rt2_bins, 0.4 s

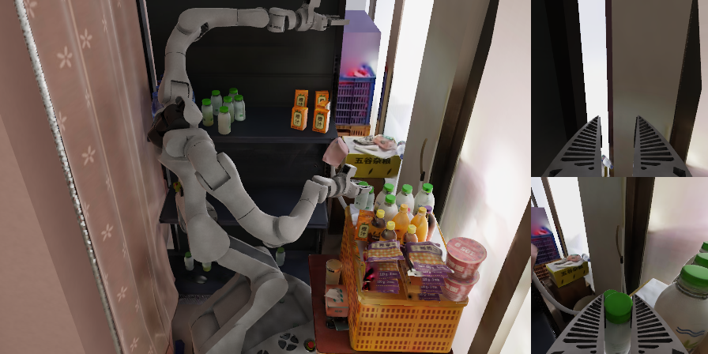R 733 -17 489, 86 31 -41, 34 -94 0, 43. L 782 381 1086, 97 17 -16, 17 -98 0, 58. Camera -281 -1383 1661, 31 77 -56, 93 -37 0

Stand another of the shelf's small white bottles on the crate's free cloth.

0 143 124 92 126 129 123 255 128 128 128 128 128 128 129
